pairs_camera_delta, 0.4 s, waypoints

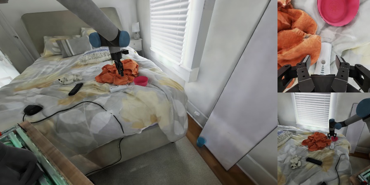R -134 -143 810, 15 85 50, 43 40 -81, 54. Camera 452, -8 -81 -58

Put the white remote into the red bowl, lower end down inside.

position x=-53 y=+67 z=-4 rotation rx=+5.9 ry=+2.5 rz=+6.4 grip=+15
